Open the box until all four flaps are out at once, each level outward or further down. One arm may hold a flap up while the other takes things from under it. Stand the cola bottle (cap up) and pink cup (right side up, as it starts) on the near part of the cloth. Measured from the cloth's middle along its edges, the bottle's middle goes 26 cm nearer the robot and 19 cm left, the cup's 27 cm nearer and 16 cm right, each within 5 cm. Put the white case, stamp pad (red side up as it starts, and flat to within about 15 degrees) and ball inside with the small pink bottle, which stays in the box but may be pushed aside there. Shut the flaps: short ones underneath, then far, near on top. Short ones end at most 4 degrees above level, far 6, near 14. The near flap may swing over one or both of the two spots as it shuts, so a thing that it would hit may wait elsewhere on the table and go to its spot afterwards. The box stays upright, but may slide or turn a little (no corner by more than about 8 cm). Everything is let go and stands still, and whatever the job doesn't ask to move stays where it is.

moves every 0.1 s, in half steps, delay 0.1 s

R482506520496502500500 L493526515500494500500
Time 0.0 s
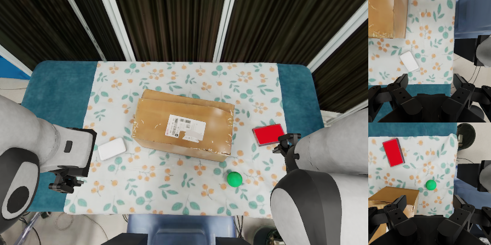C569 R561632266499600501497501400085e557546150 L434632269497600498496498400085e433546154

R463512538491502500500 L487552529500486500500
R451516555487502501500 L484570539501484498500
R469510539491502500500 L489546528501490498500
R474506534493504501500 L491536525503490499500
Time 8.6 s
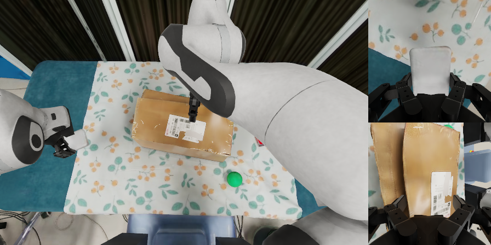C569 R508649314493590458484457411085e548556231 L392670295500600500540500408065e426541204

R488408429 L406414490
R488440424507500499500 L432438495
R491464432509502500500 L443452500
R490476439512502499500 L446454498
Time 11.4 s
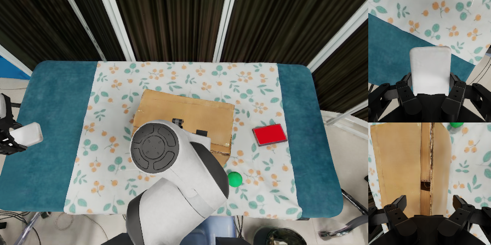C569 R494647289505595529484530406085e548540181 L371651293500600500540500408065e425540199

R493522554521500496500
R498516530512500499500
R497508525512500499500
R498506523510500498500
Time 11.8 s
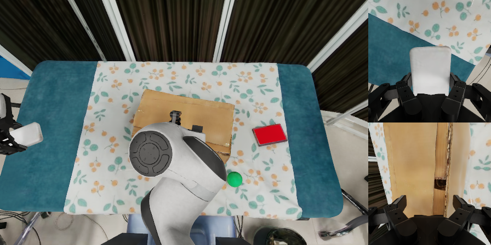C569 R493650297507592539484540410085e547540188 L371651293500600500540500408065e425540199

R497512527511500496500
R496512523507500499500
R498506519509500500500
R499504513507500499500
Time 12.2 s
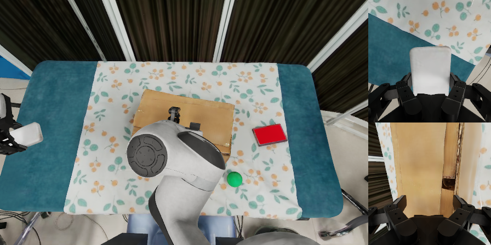C569 R492652302508589545485546412085e546540193 L371651293500600500540500408065e425540199

R499508513507500499500
R498506514
R498506514504500500500
R499504508
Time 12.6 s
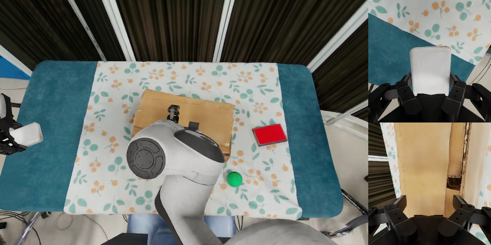C569 R492653305509587548485549414085e547541195 L371651293500600500540500408065e425540199

R498502504
hold
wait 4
R506518505
R510536511500502500500
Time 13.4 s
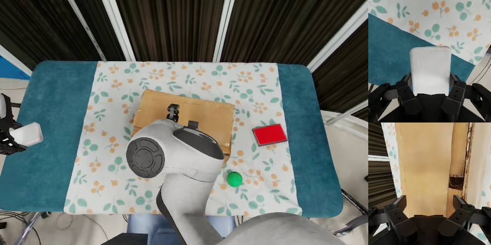C569 R492654306509587549485550415085e547541199 L371651293500600500540500408065e425540199

R509546519
R502540525
R500522520
R501516512
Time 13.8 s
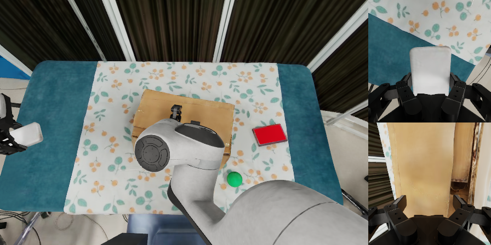C569 R493663309509587548484549414085e548543206 L371651293500600500540500408065e425540199

R501490512
R502472516
R502446514
R506430511
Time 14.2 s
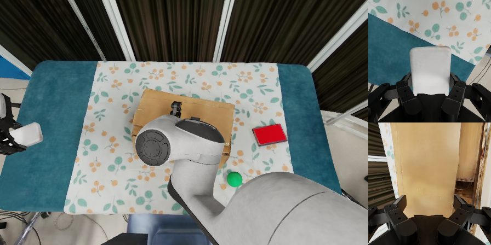C569 R493658312509587549484549415085e548543205 L371651293500600500540500408065e425540199

R509412524
R511408538
R513416559
R514422570496500500500
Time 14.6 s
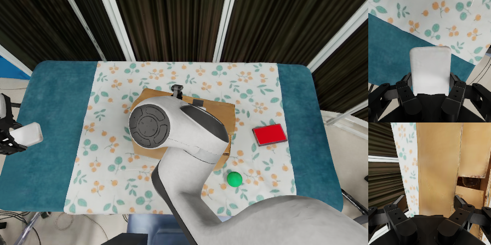C569 R495640320509586549484550415085e548541200 L371651293500600500540500408065e425540199

R513446569493500501500
R510464566493500501500
R508474561493500501500
R505484537
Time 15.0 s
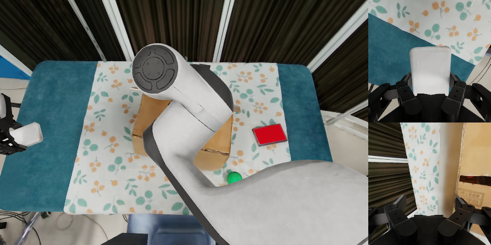C569 R498631334509588546483547413085e549543207 L371651293500600500540500408065e425540199

R505488542495498502500
R507494552495498502500
R513490574493500501500
R509494548
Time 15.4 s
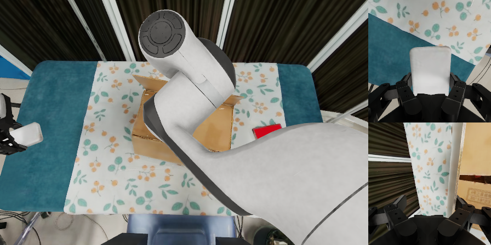C569 R501629345508590543483543412085e551546215 L371651293500600500540500408065e425540199

R502502538496500500500
R505508546493500501500
R513514574491500500500
R509510552495498502500
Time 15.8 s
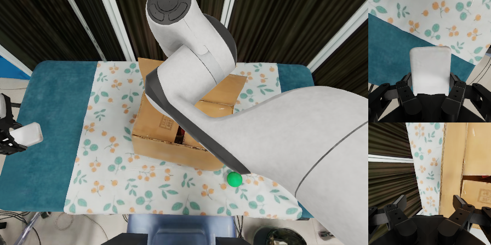C569 R503630356507592538482539410085e552551225 L371651293500600500540500408065e425540199

R502508540496498500500
R504508544494500499500
R510520570491500500500
R507518552495498502500
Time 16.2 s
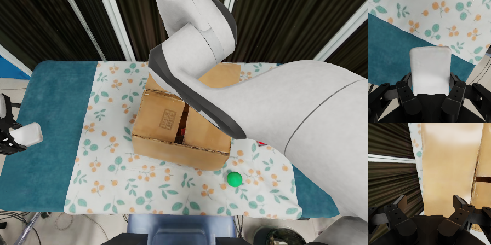C569 R505634366507594534482535408085e552558234 L371651293500600500540500408065e425540199

R498510495490486498500
R493502448485472495500
R495512438479468497500
R503520449481468498500
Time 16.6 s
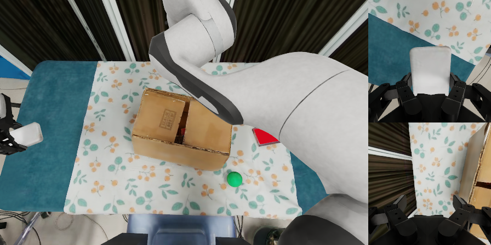C569 R504636361504596526498526403085e553561238 L371651293500600500540500408065e425540199

R501522450481468498500
R495516447481470498500
R498514446482470496500
R502516448482468496500
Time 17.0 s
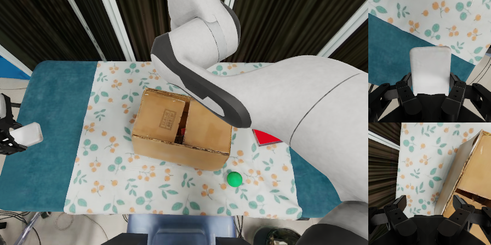C569 R505641351502599513521512403085e555559236 L371651293500600500540500408065e425540199

R499518449481468498500
R499516449481468498500
R499514449482468496500
R498516446483468494500
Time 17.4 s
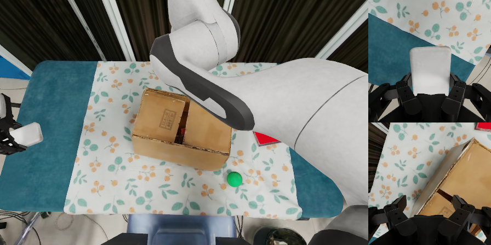C569 R505645341503600500544499410085e556558235 L371651293500600500540500408065e425540199

R498516446484468491500
R500516447486470492500
R501516450488468488500
R503518451488468488500
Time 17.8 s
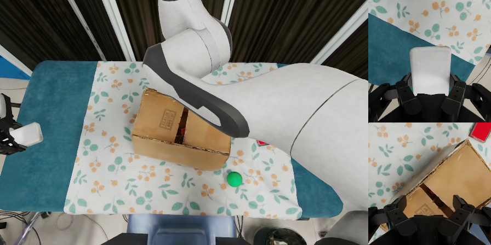C569 R505649330511599491564486424085e555557234 L371651293500600500540500408065e425540199

R501516450489468486500
R501516450490468484500
R503516451490468482500
R500516452490470484500
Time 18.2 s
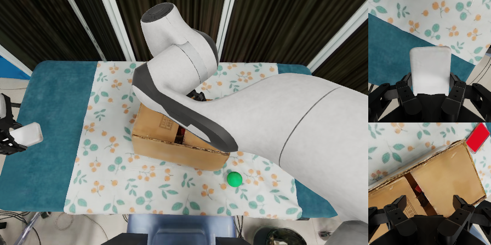C569 R505652320525596487577472443085e553556232 L371651293500600500540500408065e425540199

R502518452491470485500
R504516451491468485500
R502514452491470485500
R502510461492476488500
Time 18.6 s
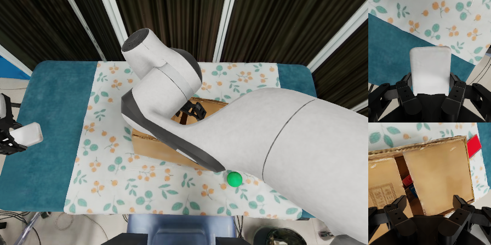C569 R505656310538592487584460464085e550555230 L371651293500600500540500408065e425540199

R503508473493482490500
R502506486498490495500
R499504487497490497500
R500502485497490497500
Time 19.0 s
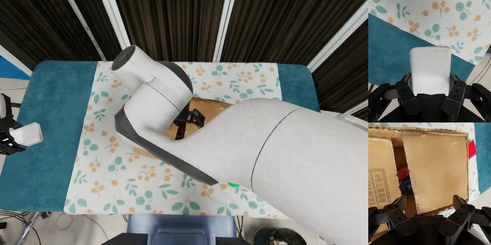C569 R505658306543589489585455474085e549554229 L371651293500600500540500408065e425540199

R502504481496490494500
R500504485498490495500
R500504485498490495500
R502504486498490495500
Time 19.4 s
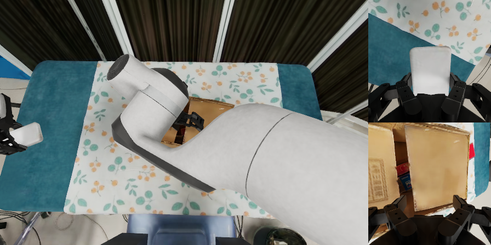C569 R505659303547587490585452481085e548553228 L371651293500600500540500408065e425540199

R501502487497492497500
R501500494
hold
hold
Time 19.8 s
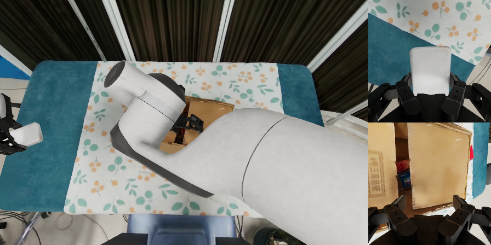C569 R506659301549587490585450484085e548553228 L371651293500600500540500408065e425540199

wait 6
R509520500
R517540501500504500500
R524554500
R523552502
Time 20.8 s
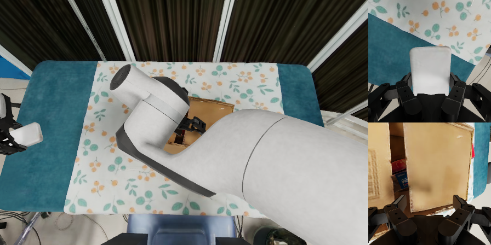C569 R509666301549587489585450483085e548553228 L371651293500600500540500408065e425540199

R516514498
R512482499
R504446500
R505432498
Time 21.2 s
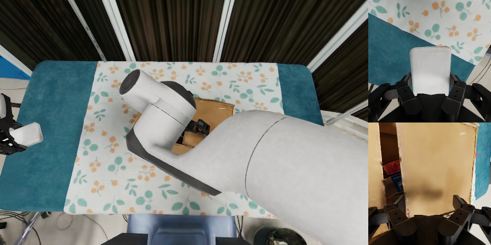C569 R511664301548587490585451483085e549552226 L371651293500600500540500408065e425540199

R520420496
R529414494
R544408491
R545408488
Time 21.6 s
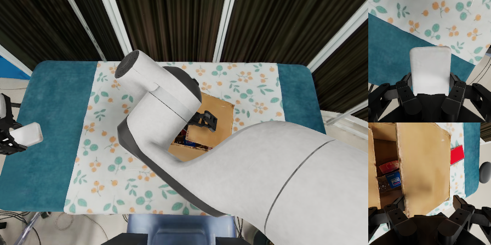C569 R516646300549587490585450482085e549546214 L371651293500600500540500408065e425540199

R562420484502500505500
R575432484502500510500
R580458483501498512500
R566476486501498512500
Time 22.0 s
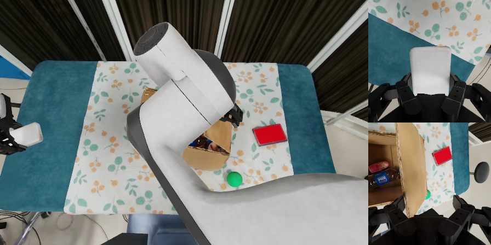C569 R531630297544589491587455482085e548541198 L371651293500600500540500408065e425540199

R559486487501500512500
R565490488503500512500
R570494486503500512500
R568502485503500512500
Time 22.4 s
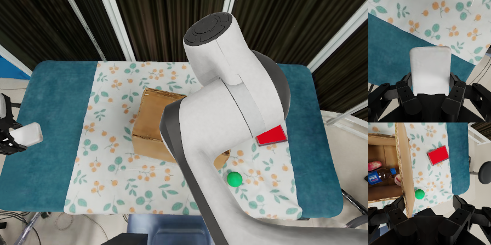C569 R545627294536593492591463481085e547540186 L371651293500600500540500408065e425540199

R566510486502498514500
R565516488504498515500
R566524486504500515500
R565526488504500515500
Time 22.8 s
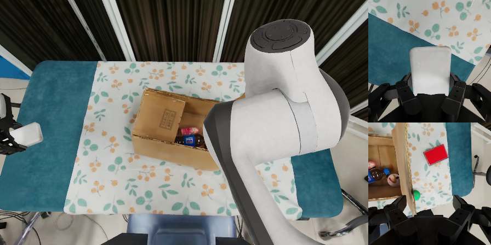C569 R558630291526596494594473481085e547540178 L371651293500600500540500408065e425540199

R564524489504500515500
R563524487504500515500
R507526499503498517500
R454526514503498517500
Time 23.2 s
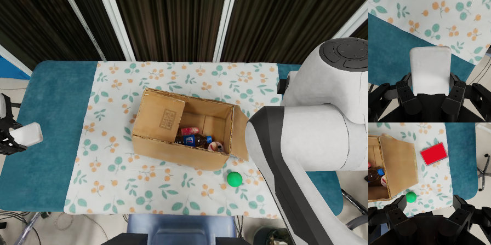C569 R569635289514599497597485480085e549540176 L371651293500600500540500408065e425540199

R424524523502498514500
R434526520502500514500
R443526520502502514500
R438526520502500514500
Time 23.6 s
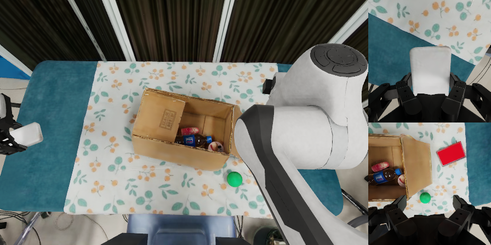C569 R555640293503600499598497480085e550539179 L371651293500600500540500408065e425540199

R434526520502500514500
R435524521503500517500
R437526522502500514500
R435526521502500514500
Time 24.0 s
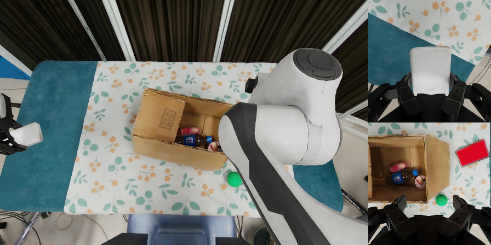C569 R541644296492600502598508481085e551539184 L371651293500600500540500408065e425540199

R434526520502500514500
R436526519503500517500
R436526519503500517500
R435526521503500517500
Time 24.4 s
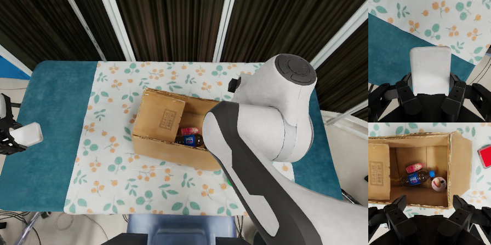C569 R528649300481598504596520480085e552539190 L371651293500600500540500408065e425540199

R435526521502500514500
R435526521502500514500
R435526521504500515500
R435526521503500517500
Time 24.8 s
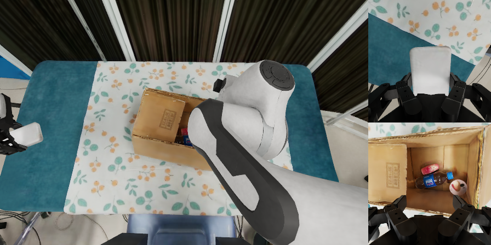C569 R514654304470595506593530481085e552540197 L371651293500600500540500408065e425540199

R434526520503500517500
R435526521502500516500
R438524520502500514500
R461514513503500508500
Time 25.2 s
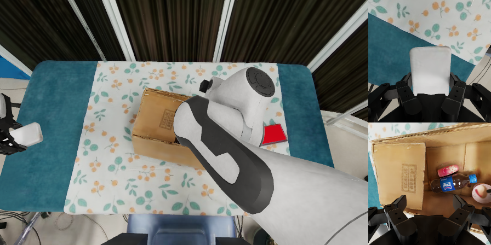C569 R501659308460591508589541481085e551542204 L371651293500600500540500408065e425540199

R469510510503500508500
R471510506501500507500
R467516509501498507500
R473516512502500505500
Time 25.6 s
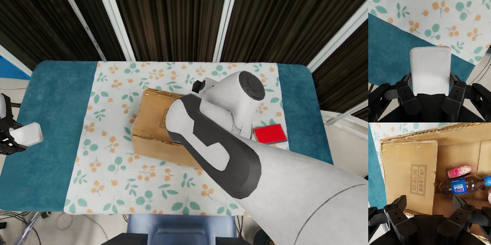C569 R495661309456589509587545482085e551543208 L371651293500600500540500408065e425540199

R479510508
R482506505500500504500
R482506505
R484508506500500504500
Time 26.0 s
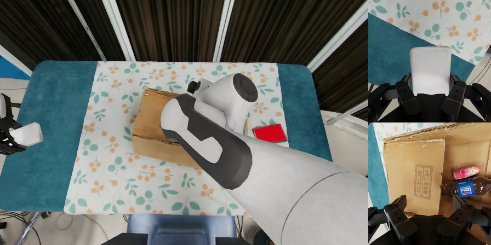C569 R492662310453588510586548482085e550544211 L371651293500600500540500408065e425540199

R484508506
R485508504500498504500
R489504504
R497504503
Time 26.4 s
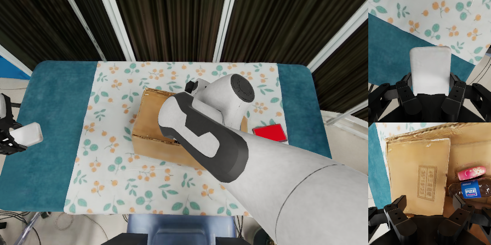C569 R490663311451587510585550483085e550545213 L371651293500600500540500408065e425540199

hold
hold
hold
hold
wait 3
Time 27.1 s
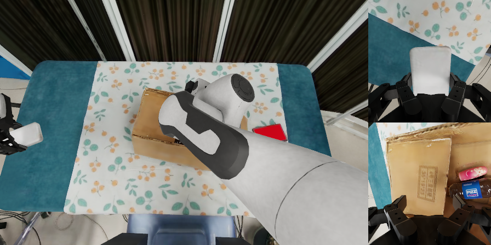C569 R490663311451587509585550483085e550545214 L371651293500600500540500408065e425540199

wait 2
R488520501
R477540503
R469552506
R470548508503502499500
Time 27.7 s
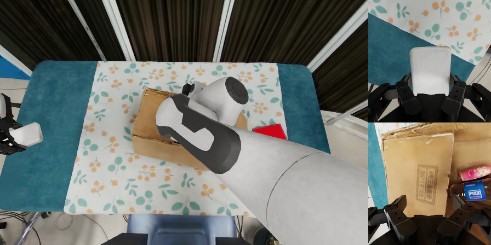C569 R486670311451587509585550483085e549547217 L371651293500600500540500408065e425540199

R480510506
R488480503
R497446501
R505432498
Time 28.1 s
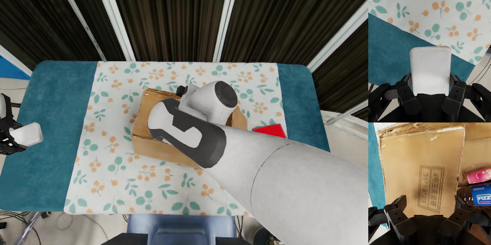C569 R483668313451587510585550483085e548548218 L371651293500600500540500408065e425540199

R494416499
R482408501
R468402503
R460402506
